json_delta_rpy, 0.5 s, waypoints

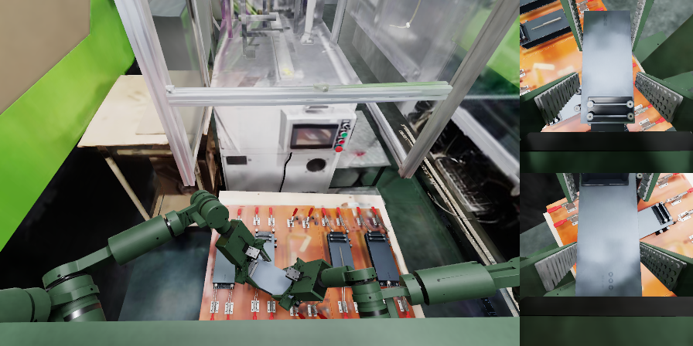R 367 -65 153, 21 43 -88, 89 -45 0, 81. L 397 -8 170, -23 -45 -86, -89 45 0, 83. Base. Camera 113 4 984, 66 -1 -75, -1 -100 0

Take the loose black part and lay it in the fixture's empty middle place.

{"right": {"position": {"x": 0.3, "y": -0.2, "z": -0.2}, "rotation": {"roll": -0.1, "pitch": 0.0, "yaw": -0.1}, "grip": 0.47}, "left": {"position": {"x": 4.5, "y": 9.1, "z": 20.7}, "rotation": {"roll": -0.3, "pitch": 0.1, "yaw": 0.0}, "grip": 1.00}}
